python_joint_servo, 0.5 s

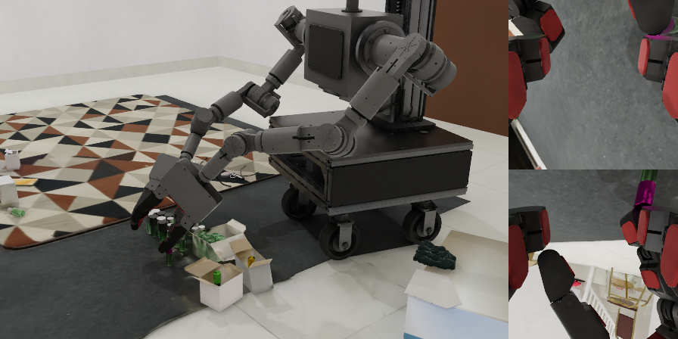R joints 136 -96 48 30 78 -26 -78, 678 -28 119, 53 66 -54, -84 49 -23, 106. L joints -125 -100 145 -48 -20 36 85, 689 2 128, 48 -47 -74, -49 55 -68, 106. Camera 941 1679 947, -32 -88 -34, -94 34 0
right.servo_j([2.365, -1.681, 0.833, 0.524, 1.362, -0.447, -1.366])
right.gripper.move(0.106)
left.servo_j([-2.185, -1.747, 2.531, -0.838, -0.353, 0.622, 1.487])
left.gripper.move(0.106)

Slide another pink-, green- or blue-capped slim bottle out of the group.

right.servo_j([2.350, -1.649, 0.786, 0.597, 1.306, -0.449, -1.256])
left.servo_j([-2.190, -1.751, 2.538, -0.835, -0.341, 0.628, 1.478])
